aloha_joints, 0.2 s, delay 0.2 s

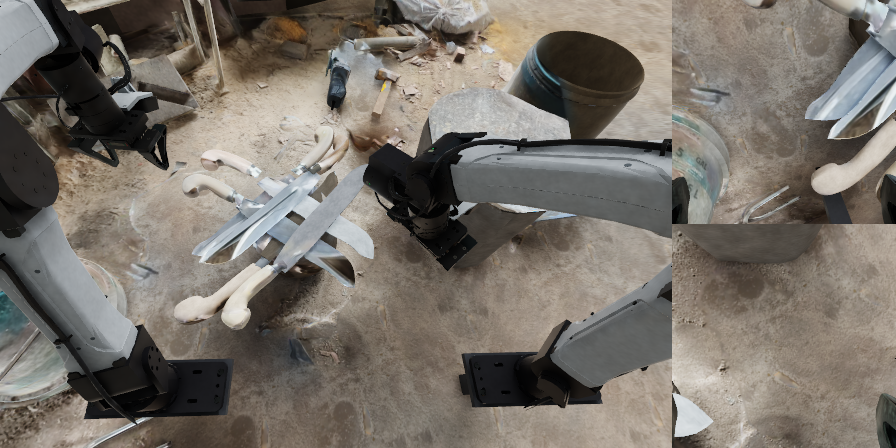R joints 43 99 63 -59 21 96, 239 -156 303, 18 -32 -93, -79 -61 6, 97. L joints 14 119 105 -81 2 22, 371 386 361, -6 -6 -100, -14 -99 7, 97. Camera -23 45 820, 49 -4 -87, -3 -100 3
[0.246, 2.071, 1.840, -1.415, 0.039, 0.391, 0.99, 0.758, 1.729, 1.099, -1.035, 0.363, 1.680, 0.99]

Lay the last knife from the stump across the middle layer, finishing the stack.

[0.246, 2.071, 1.840, -1.415, 0.039, 0.391, 1.00, 0.729, 1.670, 1.046, -1.021, 0.332, 1.676, 1.00]
